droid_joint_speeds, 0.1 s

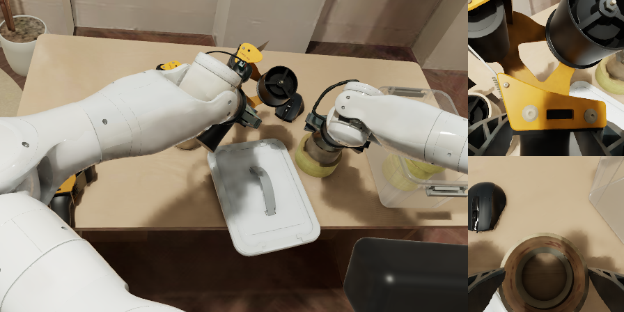R joints 2 -63 -26 -77 152 2 -59, 583 -160 104, 47 -19 -86, -39 -92 0, 85. L joints 6 -42 3 -99 -100 39 24, 553 91 197, 57 -33 -76, -54 -84 -4, 46. Camera -33 203 853, 57 -14 -81, 0 -99 17

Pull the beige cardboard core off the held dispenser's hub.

[0.22, 0.09, 0.08, -0.14, 0.11, 0.12, -0.17, 0.00, 0.00, 0.00, 0.00, 0.00, 0.00, 0.00, 0.00, 0.99]
